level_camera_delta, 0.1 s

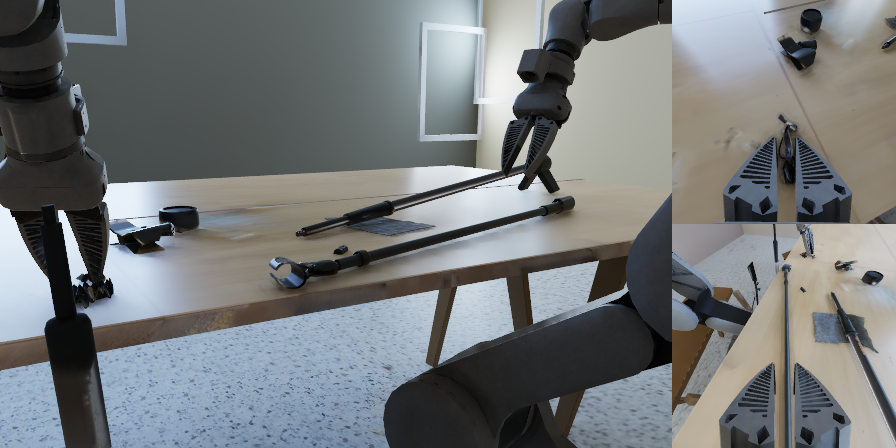R 332 97 1115, -39 82 -42, -73 0 69, 34. L -301 184 689, -8 88 46, 99 1 17, 32. Camera 206, 0 18 98, 100 0 0

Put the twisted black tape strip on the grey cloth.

R500500500500500500502 L500502496499500500494
